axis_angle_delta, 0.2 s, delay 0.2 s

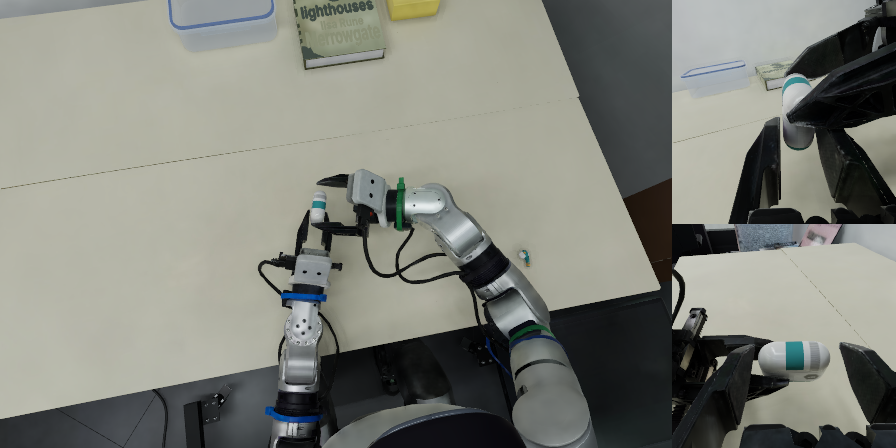R 359 24 116, 32 89 -31, 94 -33 1, 61. L 346 35 93, 94 -33 1, -32 -94 -13, 21. Camera 151 52 762, 26 -6 -96, -23 -97 1

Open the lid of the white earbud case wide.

right position: -0.2 0.1 -0.3; rotation: 0.05 0.96 0.26 1.3; gripper: 5.2
left position: 0.0 0.0 0.0; rotation: 0.19 0.04 -0.98 0.3; gripper: 0.0
